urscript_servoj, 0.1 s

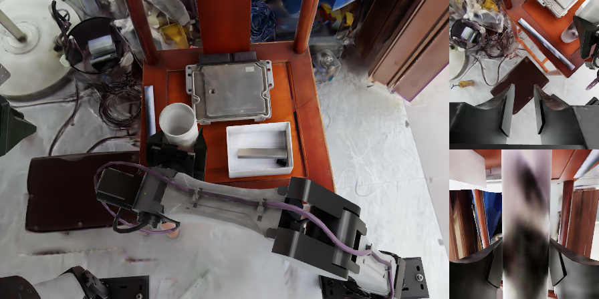R joints 70 124 96 -53 52 -100, 301 78 551, 77 -19 -61, 25 97 0, 58. L joints 31 83 89 -79 48 68, 288 331 687, 55 -54 -64, -70 -71 0, 30. Camera 13 3 1274, 32 0 -95, -7 -100 -2
servoj([1.2167, 2.1686, 1.6774, -0.9316, 0.9022, -1.7530]) # right
rq_move(84) # right
servoj([0.5391, 1.4405, 1.5482, -1.3783, 0.8344, 1.1808]) # left
rq_move(168) # left

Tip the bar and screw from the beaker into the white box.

rq_move(0) # right
rq_move(166) # left
